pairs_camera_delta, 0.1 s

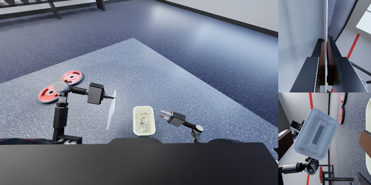R 181 172 768, -92 -34 21, -3 58 81, 74. L -187 37 691, 92 22 32, 34 -83 -44, 2. Base. Camera 1028, 3 -58 -81

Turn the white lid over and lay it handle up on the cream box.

R: rotation rx=+0.0 ry=-0.1 rz=+0.2 | L: position x=+43 y=-2 z=-12 rotation rx=+4.5 ry=+7.9 rz=+1.8 grip=-2 | base forward=+0 left=+0 turn_left=+0.0
